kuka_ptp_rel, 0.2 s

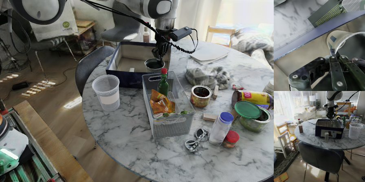R joints -19 49 10 -68 -8 111 -102, 707 -158 113, -12 1 -99, -99 -5 12, 4. Camera 133 -579 569, 51 53 -68, 69 -73 -6

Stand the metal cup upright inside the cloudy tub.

PTP_REL {A1 0.00, A2 -0.67, A3 0.04, A4 0.18, A5 0.12, A6 -0.90, A7 -0.05}
GRIP(3.1)
